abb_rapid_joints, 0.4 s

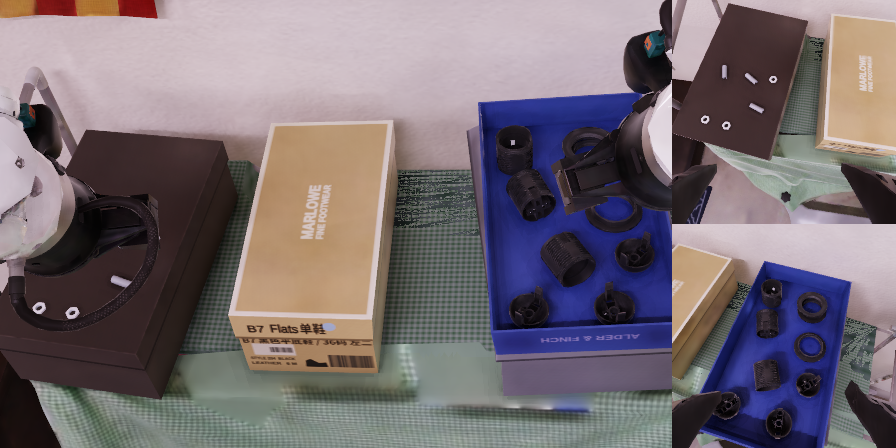R joints 21 -54 4 -84 158 59 -66, 550 -78 301, 52 21 -83, 36 -93 -1, 87. L joints -78 -46 74 -92 -168 53 38, 482 352 301, 45 7 -89, 14 -99 -1, 88. Camera -2 3 957, 61 18 -78, 11 -98 -14
T_ROB_R: MoveAbsJ [20.7,-54.3,4.4,-84.0,158.1,59.2,-65.7], vmax, fine, tool0;
T_ROB_R: g_MoveTo 87.3;
T_ROB_L: MoveAbsJ [-78.1,-46.4,73.8,-92.3,-168.0,53.2,38.5], vmax, fine, tool0;
T_ROB_L: g_MoveTo 88.0;

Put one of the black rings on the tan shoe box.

T_ROB_R: MoveAbsJ [35.0,-58.7,-16.7,-80.3,159.7,59.3,-48.9], vmax, fine, tool0;
T_ROB_L: MoveAbsJ [-79.2,-50.4,78.2,-91.6,-170.4,53.3,35.3], vmax, fine, tool0;
